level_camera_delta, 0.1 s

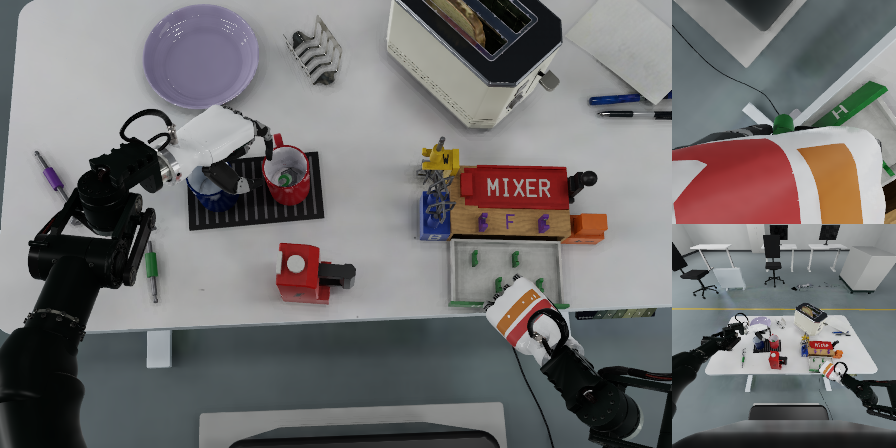R 264 1044 128, 0 100 0, -73 0 69, 19, tips -50 110 195, -57 152 213, -55 106 159, -75 108 152, -96 111 146. L -105 945 341, 75 61 -25, 35 -4 94, 30, tips 34 110 188, 39 174 197, 42 129 142, 58 138 132, 77 146 123. Camera 1075, 0 97 26, 100 0 0

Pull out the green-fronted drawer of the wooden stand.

R500500500500500500485t500500500i500500500 L500500500500500500499t500500500i500500500r500500500
